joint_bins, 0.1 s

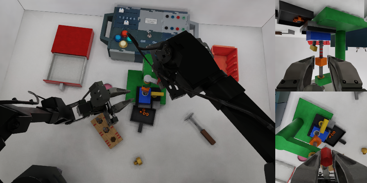R joints 34 16 -3 0 76 98, 358 -44 235, 1 3 -100, -89 -45 -2, 18. L joints -15 28 51 50 -64 -9, 338 53 105, 45 -83 -33, 88 48 0, 27. Camera 154 16 774, 29 1 -96, 9 -100 1

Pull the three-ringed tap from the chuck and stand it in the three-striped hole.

129 134 119 128 131 129 0 128 128 128 128 128 128 103
